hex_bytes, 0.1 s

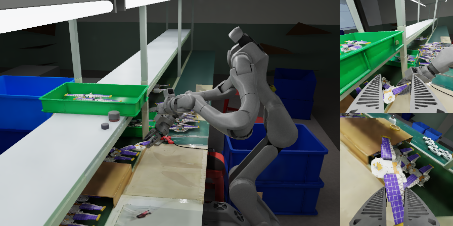R -146 910 1934, -69 70 -19, -49 -25 84, 49. L -73 641 1798, -41 40 82, 91 13 40, 77. Camera 1013, 0 34 94, 100 0 0

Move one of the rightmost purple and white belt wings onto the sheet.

80A7A87C386281A781F3674680A7F477D7AF813581
